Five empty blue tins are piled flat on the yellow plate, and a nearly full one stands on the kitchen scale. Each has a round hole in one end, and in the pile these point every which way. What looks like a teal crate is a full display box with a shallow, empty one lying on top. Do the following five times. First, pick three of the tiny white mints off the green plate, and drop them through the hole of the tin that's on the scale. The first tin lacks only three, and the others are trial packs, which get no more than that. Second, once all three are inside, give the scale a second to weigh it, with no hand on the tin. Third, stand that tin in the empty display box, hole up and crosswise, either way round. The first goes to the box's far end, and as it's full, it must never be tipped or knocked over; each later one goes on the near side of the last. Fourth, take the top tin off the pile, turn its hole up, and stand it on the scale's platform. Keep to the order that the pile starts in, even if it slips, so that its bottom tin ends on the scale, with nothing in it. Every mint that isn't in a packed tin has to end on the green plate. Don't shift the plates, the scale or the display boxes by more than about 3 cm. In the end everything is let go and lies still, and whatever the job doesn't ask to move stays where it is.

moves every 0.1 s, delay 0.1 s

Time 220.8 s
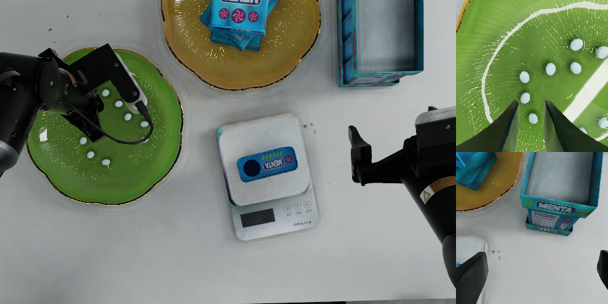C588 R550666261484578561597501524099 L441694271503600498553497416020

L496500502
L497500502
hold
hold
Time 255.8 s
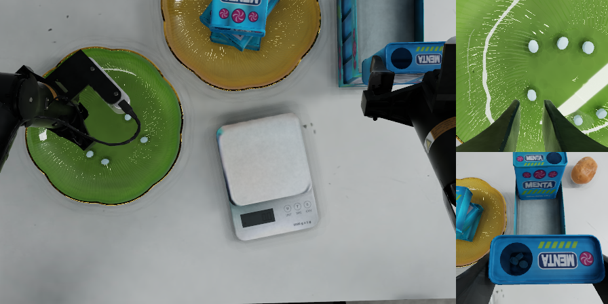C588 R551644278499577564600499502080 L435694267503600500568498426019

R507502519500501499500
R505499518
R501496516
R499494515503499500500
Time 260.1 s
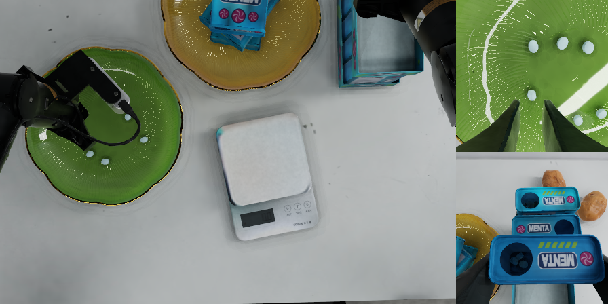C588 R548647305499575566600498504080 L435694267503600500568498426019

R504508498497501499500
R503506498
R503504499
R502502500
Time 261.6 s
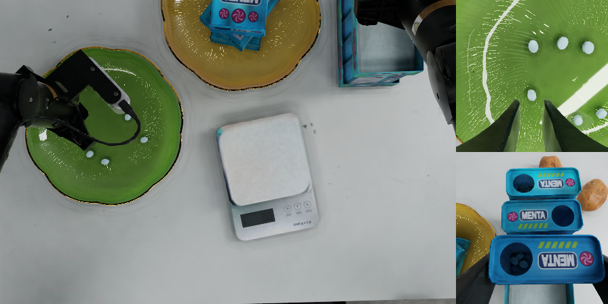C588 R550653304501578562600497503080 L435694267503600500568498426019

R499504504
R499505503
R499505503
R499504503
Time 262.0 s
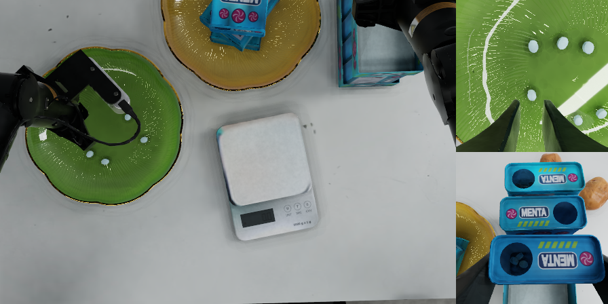C588 R550655304501578562600497503080 L435694267503600500568498426019

R499504504
R499505504
R499504504
R499505503
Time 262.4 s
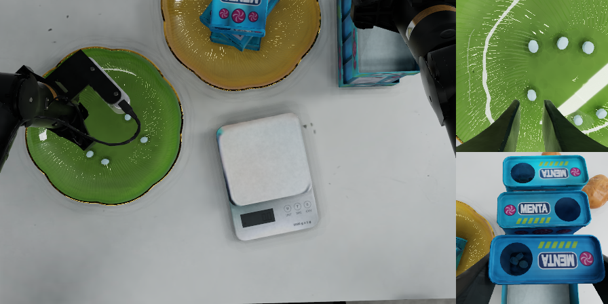C588 R550657304501578562600497503080 L435694267503600500568498426019

R499505503
R499504503
R499501504
R499499504
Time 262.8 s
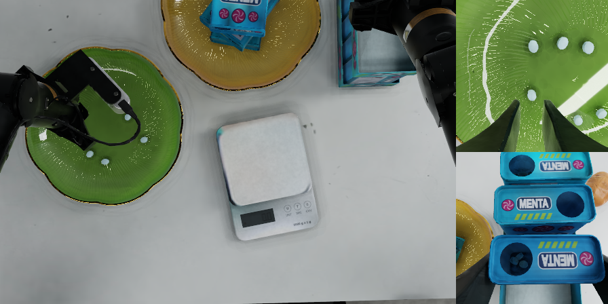C588 R550659304501578563600497503080 L435694267503600500568498426019

R499499503
R499499503
R499499503
R499499502
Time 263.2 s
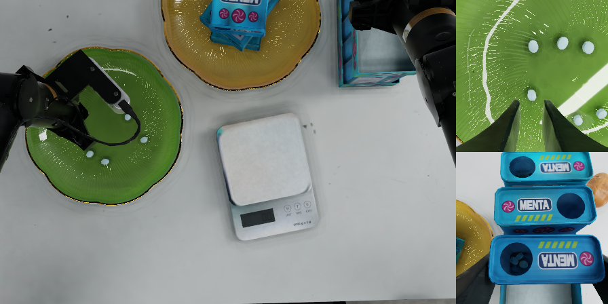C588 R550659304500577563600497503080 L435694267503600500568498426019

hold
hold
hold
hold
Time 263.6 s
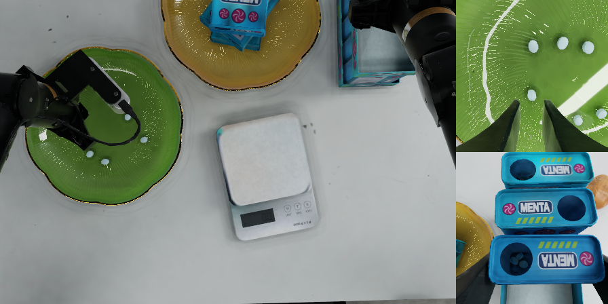C588 R550659305500577564600497503080 L435694267503600500568498426019

R500499500500500500520
R500500500500500500520
R500499500500500500511
hold
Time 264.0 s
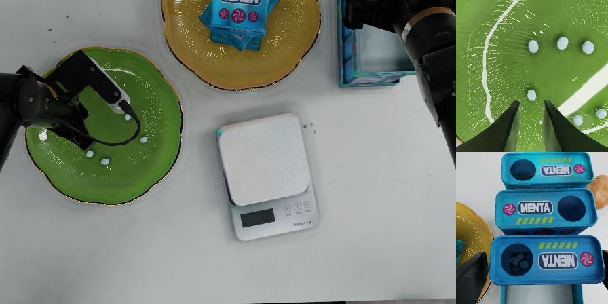C588 R550659305500577564600497503099 L435694267503600500568498426019

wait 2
R500493494
R499486488
R499477479
R498473473
R488477471499501500500
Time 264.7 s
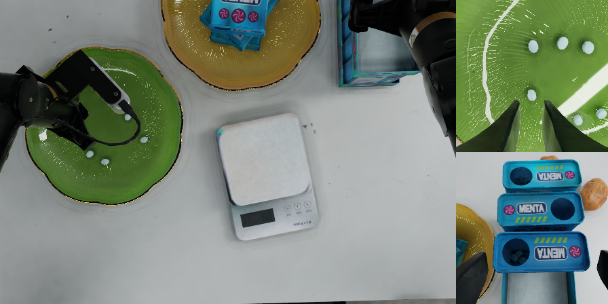C588 R551652301501576565600497502099 L435694267503600500568498426019

R477483471499501501500
R466496478500503501500
R462507485501503500500
R460514490501504500500
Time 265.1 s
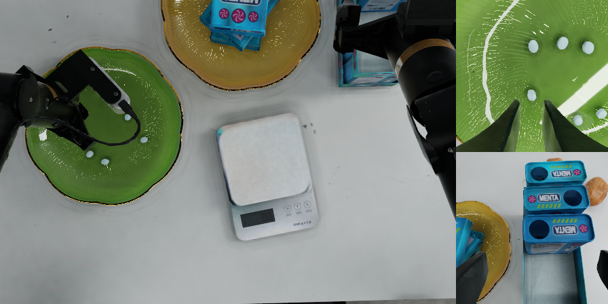C588 R541648294501574567600498500099 L435694267503600500568498426019

R473512493501503499500
R473515495500504499500
R469518495500504498500
R464520496501505499500
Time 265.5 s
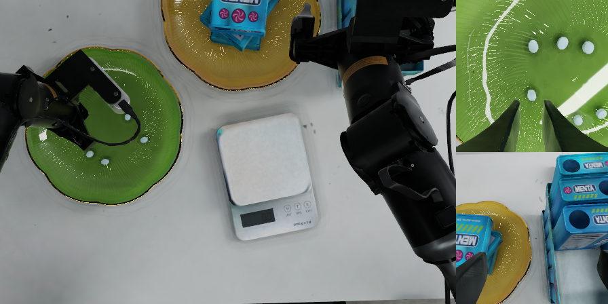C588 R529652292504572569600498497099 L435694267503600500568498426019

R473514497501503499500
R473513499501503499500
R470514499502504499500
R465516499502505499500
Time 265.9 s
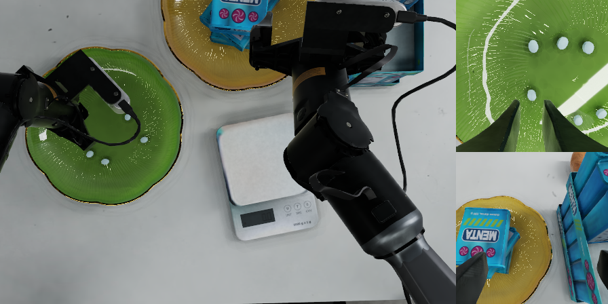C588 R520656292505571570600499494099 L435694267503600500568498426019

R473513498501503499500
R476513500502504498500
R477513500502504498500
R477513501502504498500
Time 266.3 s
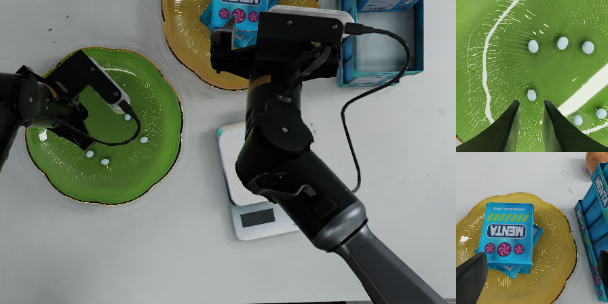C588 R510661292507569572600499491099 L435694267503600500568498426019

R478512500501503498500
R484509499501503498500
R489507500501503498500
R492506501501503498500
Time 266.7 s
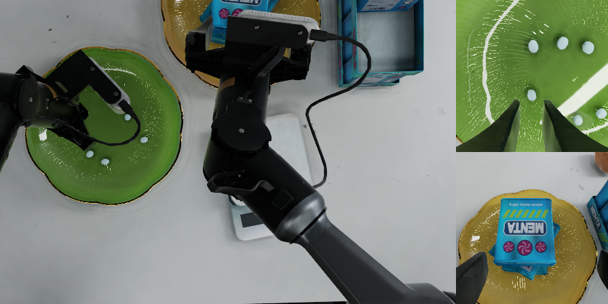C588 R503665292508568573599499490099 L435694267503600500568498426019

R493506501
R494506501
R495506500
R495505500
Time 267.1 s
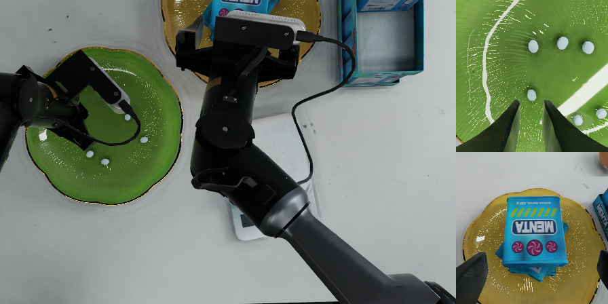C588 R500667293509567573599499489099 L435694267503600500568498426019

R495505500501502498500
R497503500
R499502499
hold
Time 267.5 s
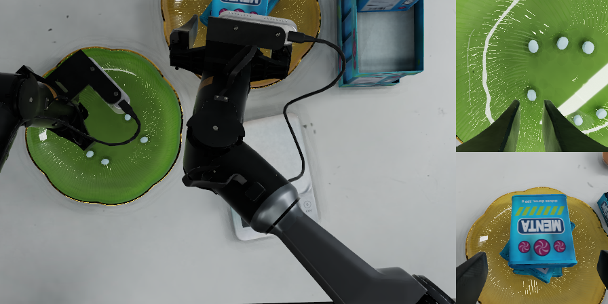C588 R498668294509567574599500488099 L435694267503600500568498426019

R502500498
R502500498
R501500498
hold
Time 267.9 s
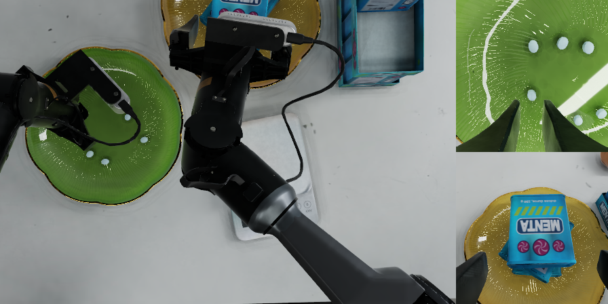C588 R499668293511567574599498487099 L435694267503600500568498426019

hold
hold
hold
R501509504499499501500
R502518507
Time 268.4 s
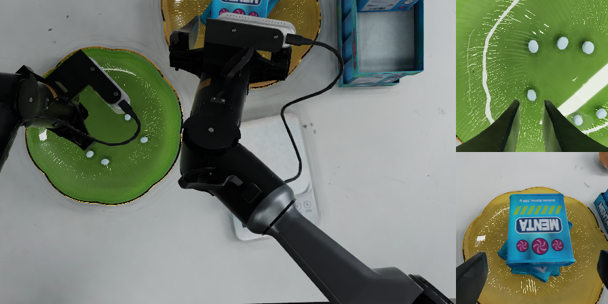C588 R499669293511567574599498487099 L435694267503600500568498426019

R501525512498498502500
R503529517498498502500
R504525518
R503519517
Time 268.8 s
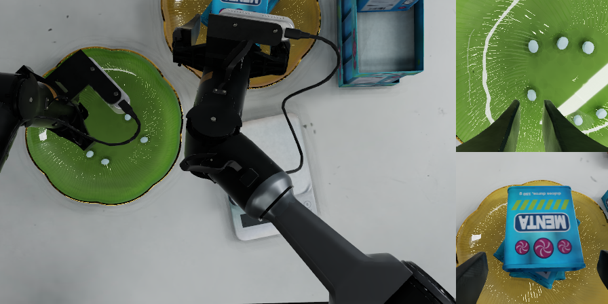C588 R500678297511569572599497488099 L435694267503600500568498426019

R501511514
R500507513
R500503509
R500501506
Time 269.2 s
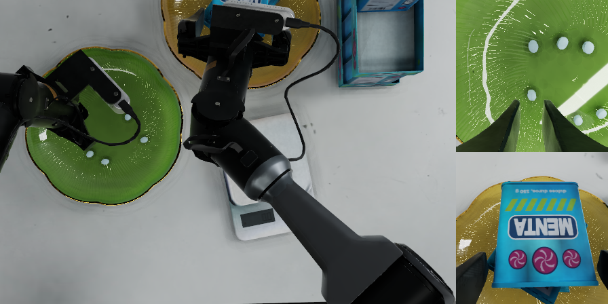C588 R500681300510569572599497488099 L435694267503600500568498426019

R500500504
R500499504
R500499504501500502474
R500499503501500501474
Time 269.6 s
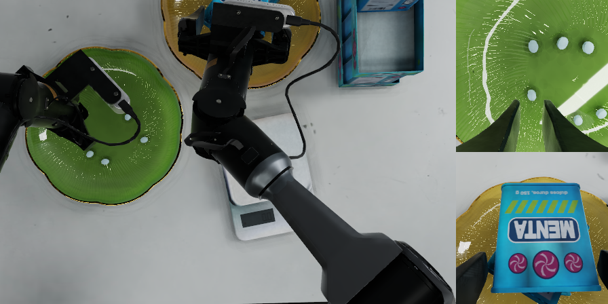C588 R500681301510568572599498489086 L435694267503600500568498426019

R500500501500500501487
R500500500500500501495
R500500500500500500495
R500500500500500500495
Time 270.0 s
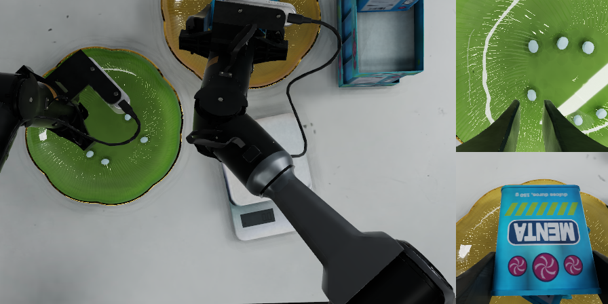C588 R500681301509568573599499489079 L435694267503600500568498426019

R500490499500500500505
R500479499
R501473493496505505500
R503469486493509510500
R506473479490514514500
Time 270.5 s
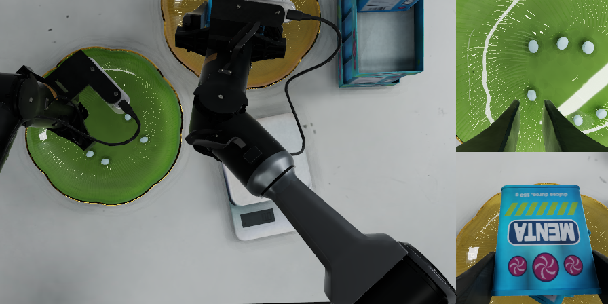C588 R498675300508571570599504486079 L435694267503600500568498426019

R507480475488515515500
R507486474487516515500
R506489473487516516500
R506490473487516516500
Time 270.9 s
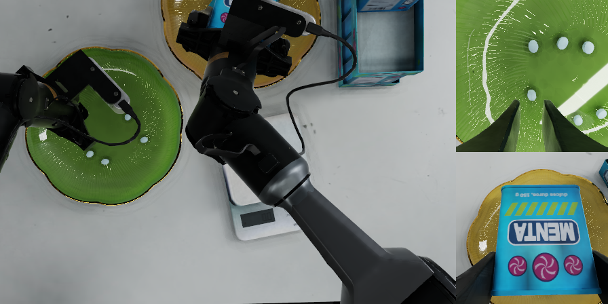C588 R500670292506582557592518465079 L435694267503600500568498426019

R505491473488516517500
R505492473488517517500
R505494472487517517500
R505496471486516517500
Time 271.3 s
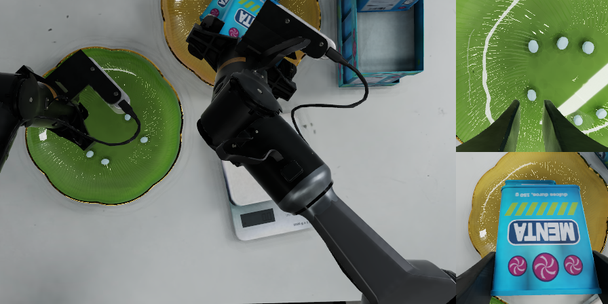C588 R501668286500588548581528448079 L435694267503600500568498426019

R505498470486516516500
R505498470486516516500
R504498471486516517500
R504498471486516517500
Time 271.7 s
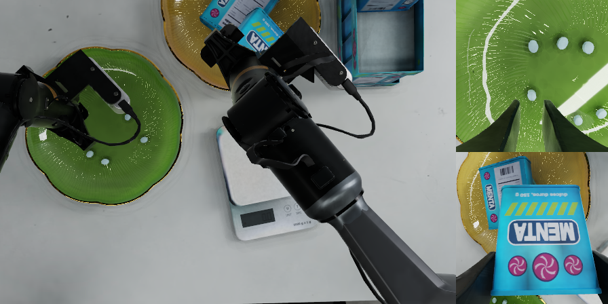C588 R503667277490594534562532428079 L435694267503600500568498426019

R503498471486515517500
R502499471487515517500
R501499471487515517500
R500498472488516518500
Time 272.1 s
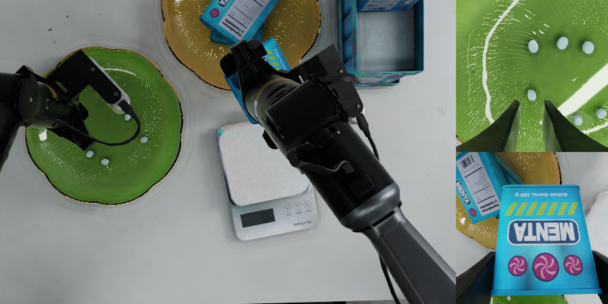C588 R505667269481595524545530416079 L435694267503600500568498426019

R499498474488516519500
R499497475488516519500
R499498475488516519500
R499498475488515519500
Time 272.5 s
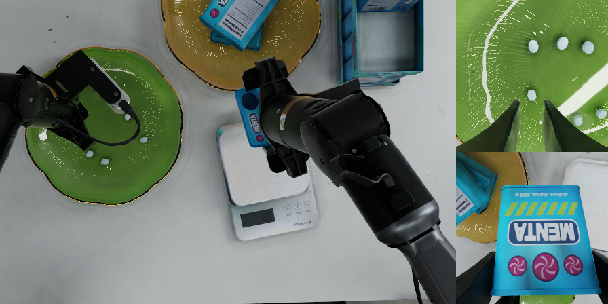C588 R506667261468593515524524406079 L435694267503600500568498426019

R499499475488516519500
R498499475488516519500
R498500476489515518500
R497499483493510513500
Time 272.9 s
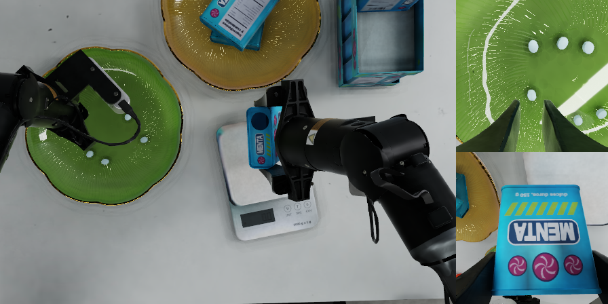C588 R507668253452587510500511401079 L435694267503600500568498426019

R497499486494509511500
R498499487495508511500
R499500487494508511500
R498500489495506509500
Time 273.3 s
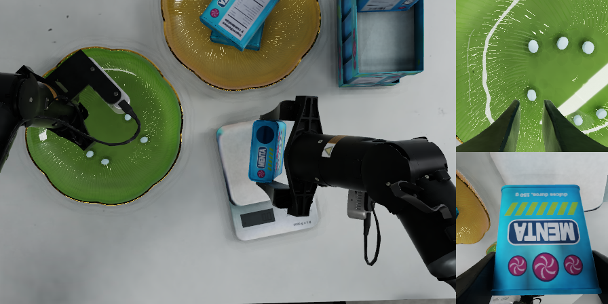C588 R507669249445583509491505401079 L435694267503600500568498426019

R498500491496505507500
R498501492497504507500
R498503492498504507500
R498503492498504506500
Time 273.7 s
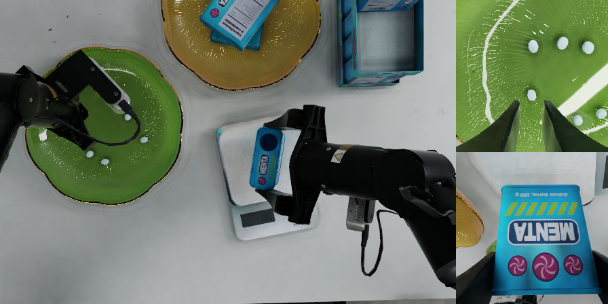C588 R508670247441580509485500401079 L435694267503600500568498426019

R498501494498503505500
R498499496499502504500
R497498497
R497497497
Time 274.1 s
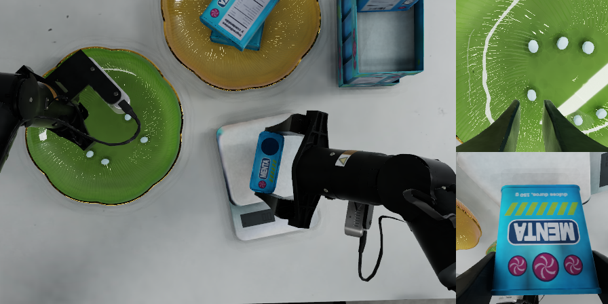C588 R507671246439579509483498402079 L435694267503600500568498426019

R498497497
R498497497
R498498497
R499499499
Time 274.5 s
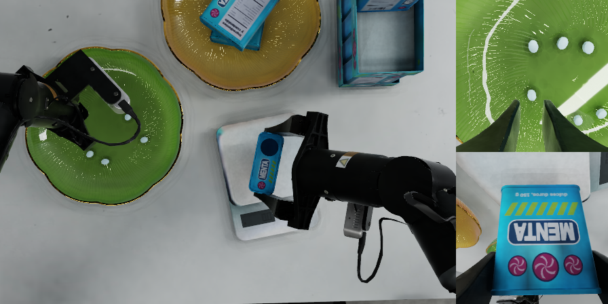C588 R507671246438578510482498402079 L435694267503600500568498426019

hold
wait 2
R499503500
R498506500500500499500
R498506499
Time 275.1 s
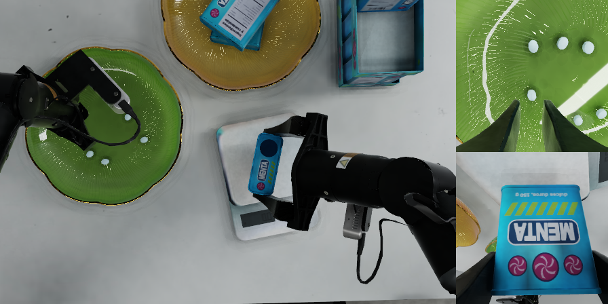C588 R507671246438578510482498402079 L435694267503600500568498426019

R498508499
R498510499
R497509499
R497511498
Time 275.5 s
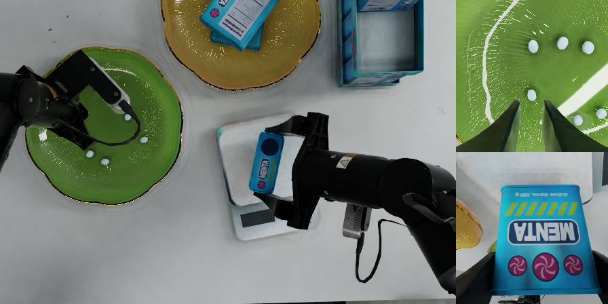C588 R507672246438578511481499402079 L435694267503600500568498426019

R498512498
R498511498
R498511498
R498511498
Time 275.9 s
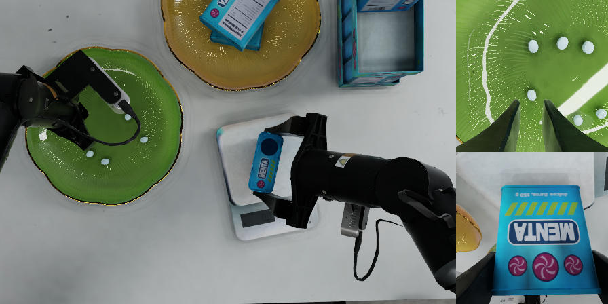C588 R507674246438578511481499402079 L435694267503600500568498426019

R498510498
R498511498
R498512498
R498510498
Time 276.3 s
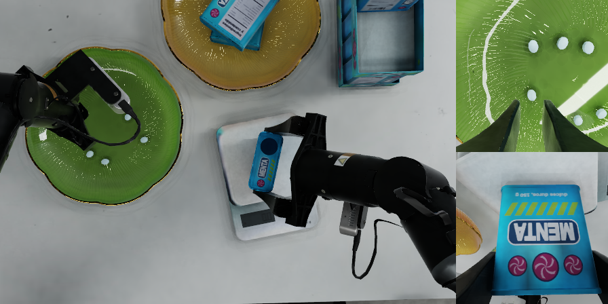C588 R507676246438578512481499402079 L435694267503600500568498426019

R500500500500500500500
R500500500
hold
hold
R499501499500499500521
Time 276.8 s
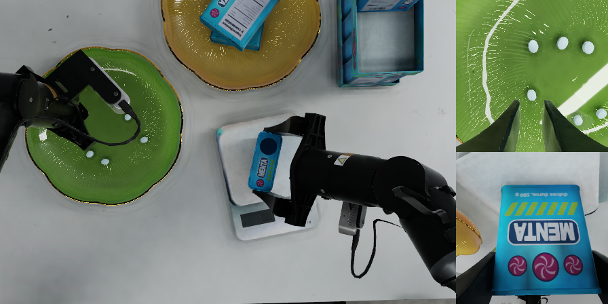C588 R507677246438577512481499402079 L435694267503600500568498426019

R499501499500499500521
R499501499500499500511
hold
hold
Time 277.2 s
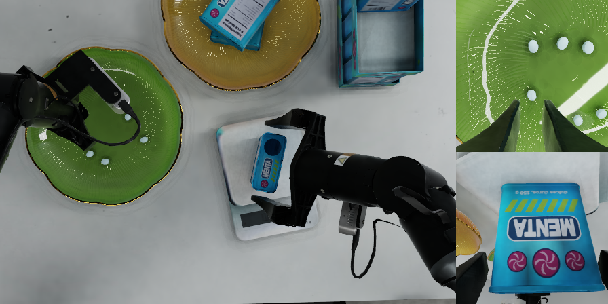C588 R507677246438577512481499402099 L435694267503600500568498426019

hold
R506493498
R513485497
R520473495
R525465493
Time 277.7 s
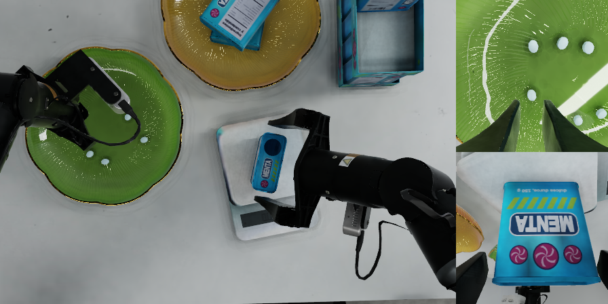C588 R510673246437577512481500402099 L435694267503600500568498426019

R523464493
R520468494
R513481495
R507491497
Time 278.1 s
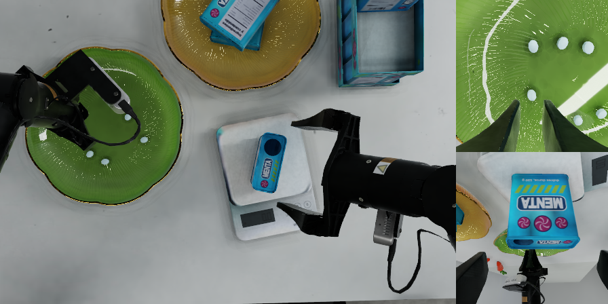C588 R516662245437577512482500402099 L435694267503600500568498426019

R503497498
R503498499
R503498499
R502497499
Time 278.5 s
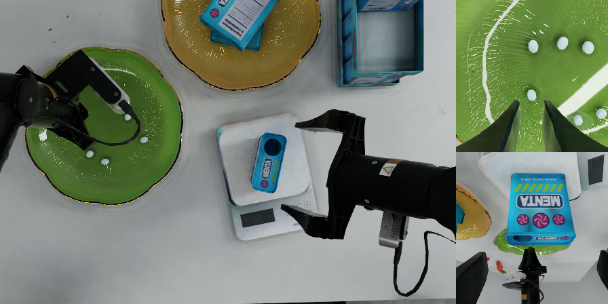C588 R516662245437577511482500402099 L435694267503600500568498426019

R502498499
R501498500
hold
hold
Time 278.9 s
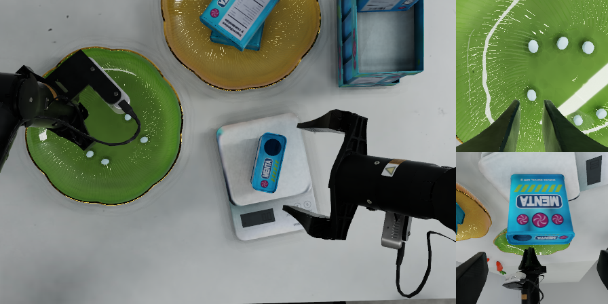C588 R517662245437577511482499402099 L435694267503600500568498426019

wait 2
R502501500503496498500
R504501500506493497500
R507501499511487495500
R509501499514483494500
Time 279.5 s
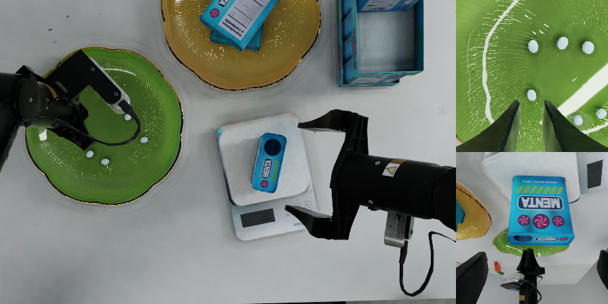C588 R518662245439578512490507401099 L435694267503600500568498426019

R510501499515480493500 L500508500499500501500
R511502499515479493500 L500517500
R511502499516479493500 L500520500
R511501500517479493500 L499519501
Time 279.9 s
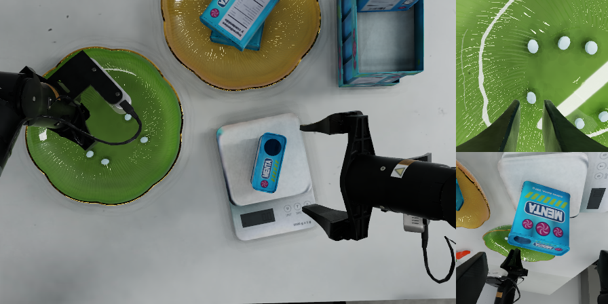C588 R522662245441580512512523404099 L434698266502600498568497427019

R511502500516479493500 L499514502
R511503499516479493500 L500511502
R511503498516479493500 L500506502
R511503498516479493500 L500503501
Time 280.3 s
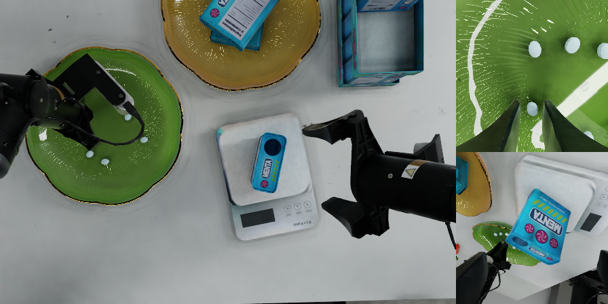C588 R526662245444581514535539415099 L434701266502600498568497427019

R511504497515479492500 L500501501501500500488
R511505497515479492500 L501502501501500500488
R511505497515479492500 L501502500500500500495
R511505497515479493500
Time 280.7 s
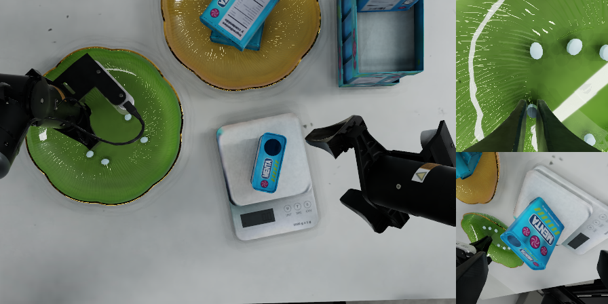C588 R529662245446583516553548430099 L434701267502600499568498427008

R511505498516479493500
R511504498516479492500
R511504499516480492500 L505491498501500499500
R511504500516480492500 L510480497
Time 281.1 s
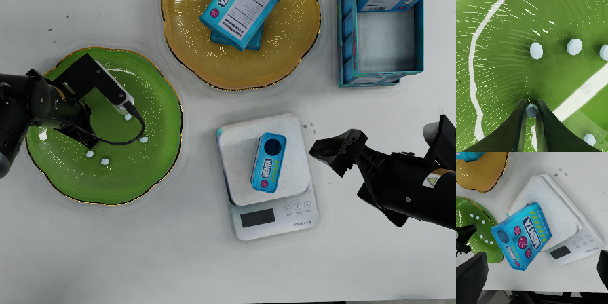C588 R533663244448583517570554453099 L434701266502600499568498427008

R510505500515482493500 L521472494502501498500
R509504501514483494500 L530466492503501496500
R509504502513486494500 L534465491504500495500
R508503503512487495500 L535466491504500495500
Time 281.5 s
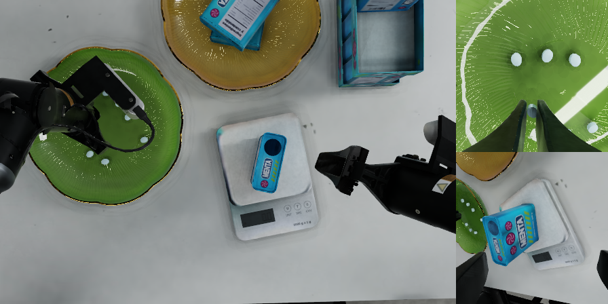C588 R536663244449584519580555476099 L442694265505600502567498426008

R508503503512487495500 L536467490504500495500
R508503503512487495500 L536467489503500495500
R507503502512487495500 L537467490503500495500
R507503503513487495500 L538466491504500495500
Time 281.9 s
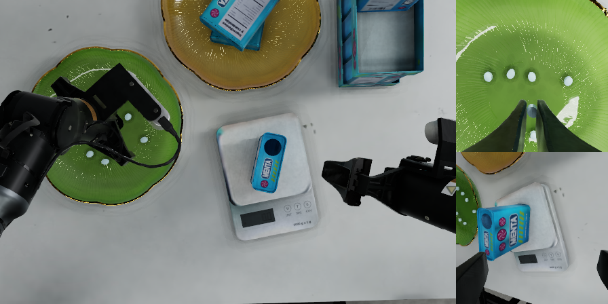C588 R539664244450584521585552497099 L455685262509599506566498425008

R507502503512487495500 L538466491504500495500
R507502503512487496500 L538467490504500494500
R506502503512487496500 L538467489504500494500
R506502503512487496500 L538467489504499494500
